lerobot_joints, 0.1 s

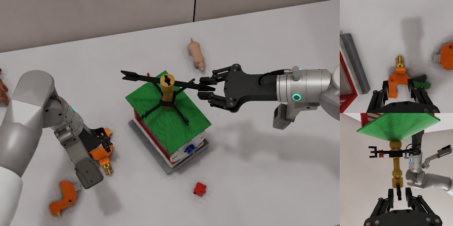R joints 96 47 -123 -76 -92 14 -42, 546 -84 296, 30 89 -35, -95 31 -1, 23. L joints -74 20 96 -37 9 -55 -61, 526 152 76, -11 -24 -96, -30 93 -20, 37. Camera 183 39 1065, 39 -6 -92, -15 -99 0
{"right_j1.pos": 96.1, "right_j2.pos": 46.6, "right_j3.pos": -123.1, "right_j4.pos": -76.1, "right_j5.pos": -92.0, "right_j6.pos": 13.7, "right_j7.pos": -41.6, "right_grip.pos": 32, "left_j1.pos": -74.3, "left_j2.pos": 19.6, "left_j3.pos": 95.9, "left_j4.pos": -36.9, "left_j5.pos": 8.8, "left_j6.pos": -55.3, "left_j7.pos": -60.8, "left_grip.pos": 51}

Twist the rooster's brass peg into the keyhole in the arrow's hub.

{"right_j1.pos": 96.0, "right_j2.pos": 46.3, "right_j3.pos": -123.1, "right_j4.pos": -76.2, "right_j5.pos": -91.9, "right_j6.pos": 13.7, "right_j7.pos": -40.8, "right_grip.pos": 0, "left_j1.pos": -74.3, "left_j2.pos": 19.6, "left_j3.pos": 95.9, "left_j4.pos": -36.9, "left_j5.pos": 8.8, "left_j6.pos": -55.3, "left_j7.pos": -60.8, "left_grip.pos": 52}
